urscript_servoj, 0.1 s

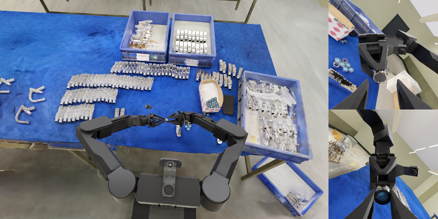R joints -74 29 96 -78 -21 15 -59, 437 23 186, -27 95 18, 70 6 71, 23. L joints 82 -46 -111 91 120 -43 -4, 429 57 190, 9 -100 -1, -71 -7 70, 41. Camera -111 19 1220, 52 3 -86, 7 -100 1
servoj([-1.2908, 0.5052, 1.6813, -1.3699, -0.3625, 0.2697, -1.0264]) # right
rq_move(197) # right
servoj([1.4254, -0.7942, -1.9447, 1.5938, 2.0997, -0.7591, -0.0688]) # left
rq_move(150) # left

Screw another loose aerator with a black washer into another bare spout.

rq_move(216) # right
servoj([1.4220, -0.7803, -1.9416, 1.5859, 2.0980, -0.7468, -0.0575]) # left
rq_move(148) # left
